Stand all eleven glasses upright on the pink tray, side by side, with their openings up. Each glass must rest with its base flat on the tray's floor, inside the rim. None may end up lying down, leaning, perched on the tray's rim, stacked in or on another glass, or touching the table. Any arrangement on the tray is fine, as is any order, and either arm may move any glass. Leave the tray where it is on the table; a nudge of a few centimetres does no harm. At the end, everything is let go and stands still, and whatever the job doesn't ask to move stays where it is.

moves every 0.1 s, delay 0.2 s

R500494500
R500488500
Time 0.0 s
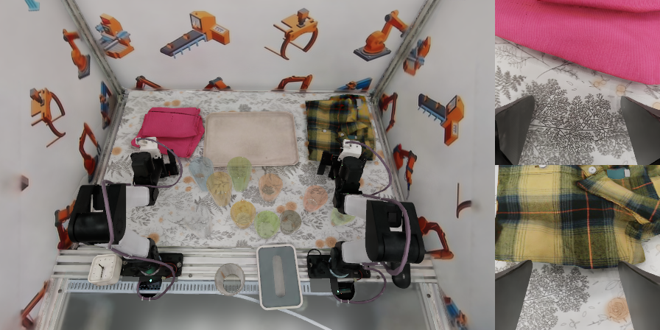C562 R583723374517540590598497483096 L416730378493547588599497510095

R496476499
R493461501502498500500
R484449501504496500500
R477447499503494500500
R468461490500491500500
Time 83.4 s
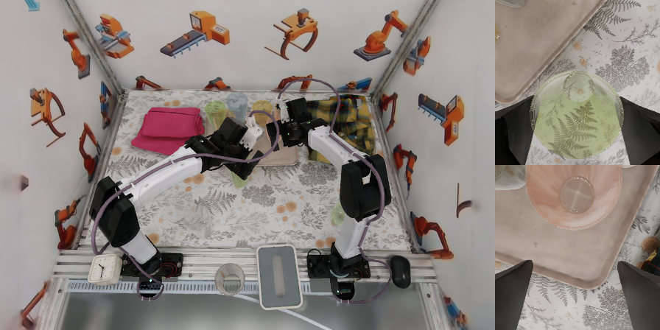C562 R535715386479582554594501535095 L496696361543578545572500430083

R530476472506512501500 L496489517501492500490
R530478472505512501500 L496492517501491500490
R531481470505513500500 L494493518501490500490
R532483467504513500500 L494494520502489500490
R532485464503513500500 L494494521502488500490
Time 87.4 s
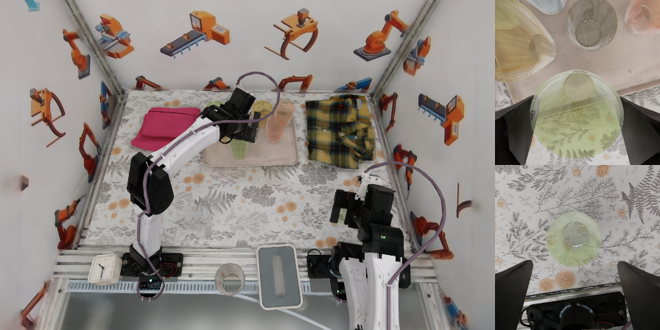C562 R579707319511577563599499483095 L493698390515578561597501475083

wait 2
R500506502 L500502499
R498512502 L499504499
R499521503 L499508500
R500523507 L499511499
R503513509504502500500 L498512498
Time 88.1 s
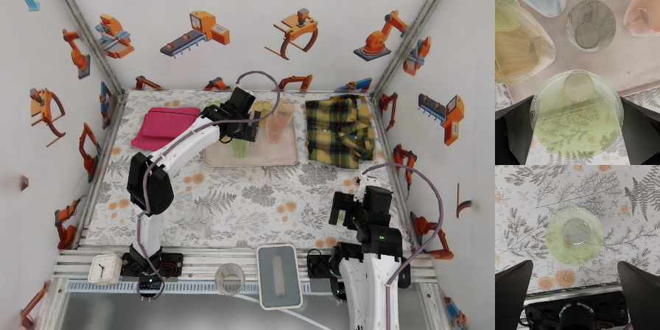C562 R578711318509579561599499486095 L493698391516577561597500475083

R504509513505502500500 L497517496
R504506517506502500500 L496519495498500502490
R503509517505501499500 L496520495498500502490
R502507517505500500500 L496517495498500502490
R503504517505501500500 L496514496
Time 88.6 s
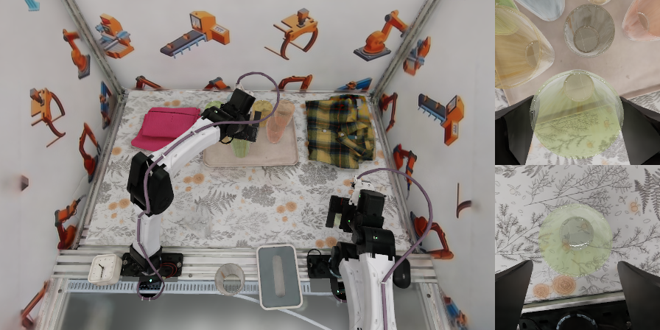C562 R579719319510579560599499485095 L493700392516577562597500475083

R503503517504501500500 L497513496
R502503517 L496514495
R502502515 L496513495
R502502514 L496513495498501502490
R502502514 L496514495498501502490
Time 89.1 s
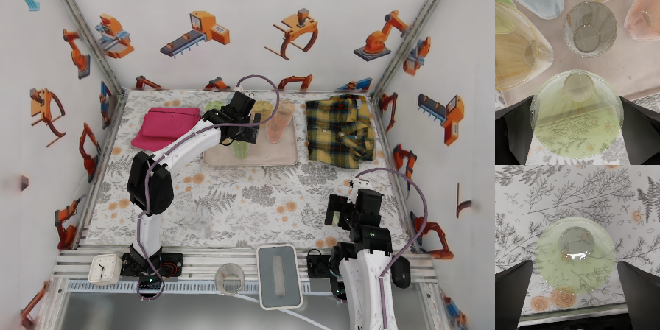C562 R579721322510579561599499485095 L494702392516576562597500475083

R502501512 L495514494497501502490
R501500510 L495513494497501502490
R501499508 L495511494497501502490
R501499507 L496511494497501502490
R501500506 L496511494497501502490
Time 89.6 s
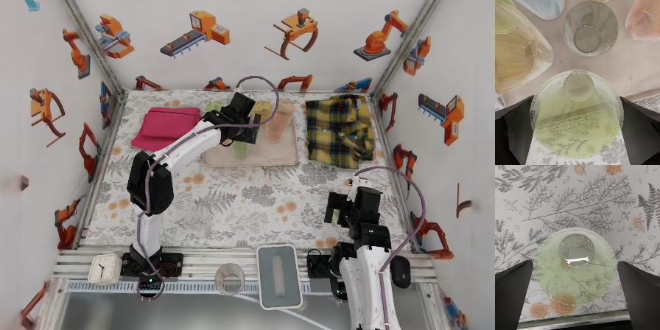C562 R579722324510578562599499485095 L493703392516576563597500475083

R501500506 L496511494497501502490
R501500505 L497510494498501502490
R500500504 L498506496
R500499502 L499502498
hold
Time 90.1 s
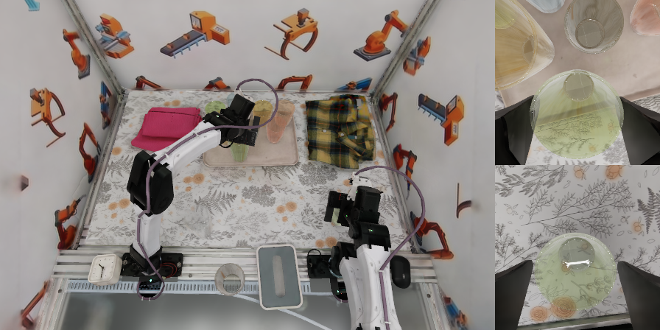C562 R580722325510577563599500485095 L492706391515578561597501475083

hold
hold
hold
L500499498
L500499498
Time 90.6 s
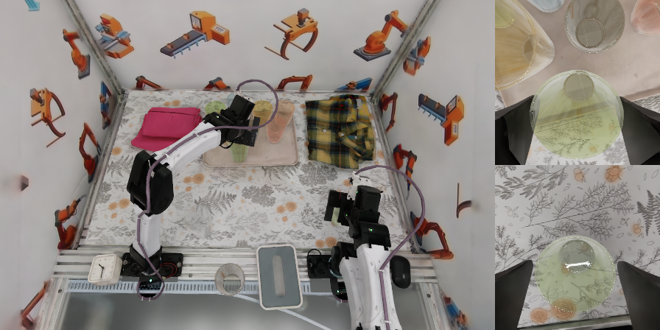C562 R580722325510577563599500485095 L492706391515578561597501475083

L500499498
L500499498
hold
R500500500500500500460 L500499498499500500514
R500500500500500500460 L500499498499500500513
R500500500500500500460 L500499498499500500512
R500500500500500500460
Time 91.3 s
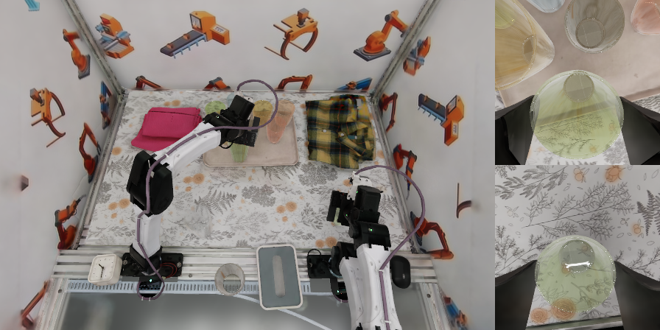C562 R580722325510577563599500485074 L492706391515578561597501475094

R500500500500500500460
R500500500500500500460
R500496500 L500494498
R500491500 L500488498
R500482500 L500476499
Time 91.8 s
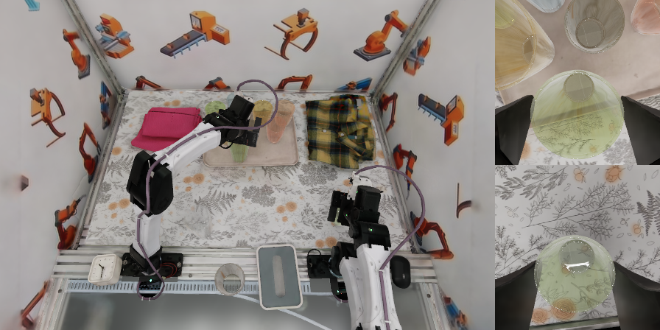C562 R580722325510577563599500485074 L492706391515578561597501475095

R500473500 L502463502
R496463506 L501454499
R493461510500498500490 L498454492501501499500
R487469518499497500490 L490466477499504501500
R484477524499498499490 L485472465499506501500
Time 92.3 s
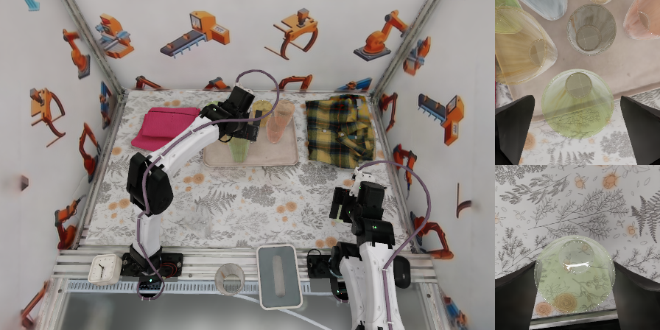C562 R578713327508576564599501487074 L492694391516577562597500475095

R489485518 L487478471500505500500
R491487524503501498490 L488489467501507500500
R490486532506500498490 L490500465501509501500
R486484540507498498490 L489508461501511501500
R482484545507496499490 L492499464504513498500
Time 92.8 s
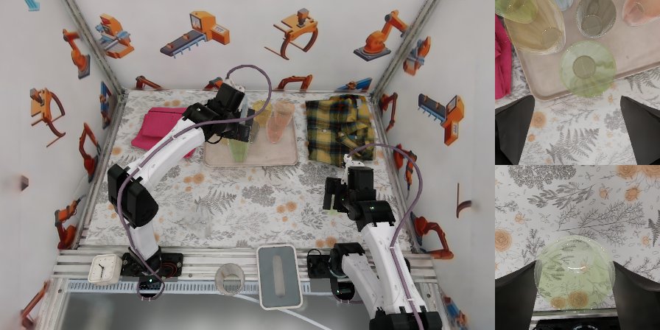C562 R572711333503581559600501494074 L484687379517578561596501471095

R481483546508496499490 L494492467507513496500
R480483547509496499490 L495490467507514495500
R479481548509495500490 L496492466507515495500
R479482548509494500490 L495495466506516495500
R478483547508494500490 L494497465506516496500
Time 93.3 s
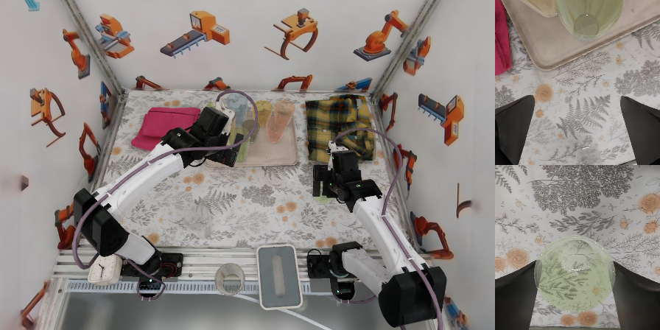C562 R563712346498582557600500503074 L476688361526576559591501458095

R475484546508492500490 L495497465506517496500
R474484546508491500490 L495497465506517496500
R474485545507490500490 L495497465506517496500
R473486545507489500490 L494498464505517496500
R472486545506489500490 L493500462504517496500
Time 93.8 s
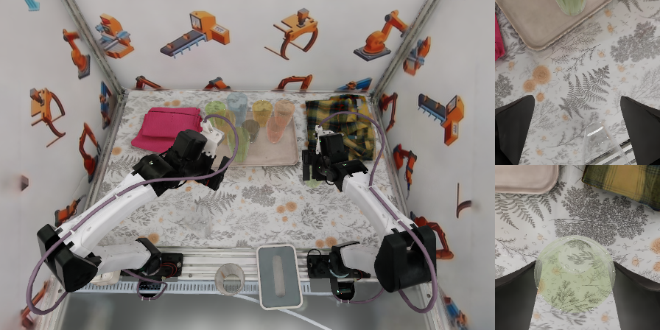C562 R556711360494581558600500510074 L469687345539572557583501444095

R472487544506488500490 L492502460503516497500
R472487543506489500490 L490505457501516499500
R472488541506489500490 L489508455500516500500
R472489540505490500490 L487510456500515501500
R479490529505492500490 L492510468498511502500
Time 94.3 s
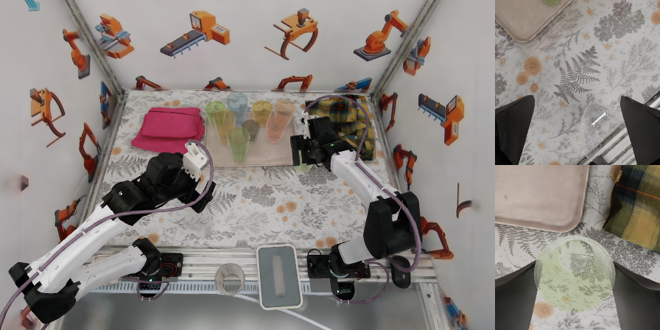C562 R547711375488581558598500520074 L464685329553565555572500431095

R482493526505493500490 L493511472498509502500
R484496522504494500490 L494511475498508502500
R483497524504494500490 L493513474498508502500
R483497522504494500490 L493510477498507502500
R485495519504495500490 L494508482498505501500
